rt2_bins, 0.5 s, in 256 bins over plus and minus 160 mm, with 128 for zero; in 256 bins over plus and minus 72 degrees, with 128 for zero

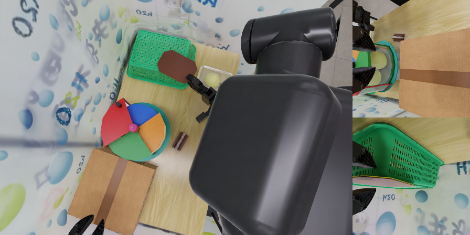R 175 -314 111, 85 -51 -15, 12 -8 99, 34. L 335 296 380, -11 -56 -82, 99 -11 -6, 27. Camera 156 19 973, 4 -15 -99, -97 -25 0

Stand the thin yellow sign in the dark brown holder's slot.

0 136 122 128 129 128 127 255 128 128 128 128 128 128 188
